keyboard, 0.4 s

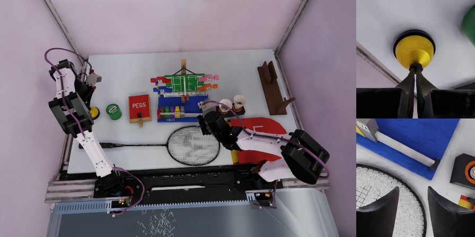R 114 905 460, -31 56 77, 89 -11 43, 40. L -460 909 557, 12 99 10, 90 -6 -44, 0. Camera 978, -1 88 47, 100 2 0

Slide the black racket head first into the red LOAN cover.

R> d42 r12 s10 k5 q5 l4 x1 L> d5 r19 w4 i3 e2
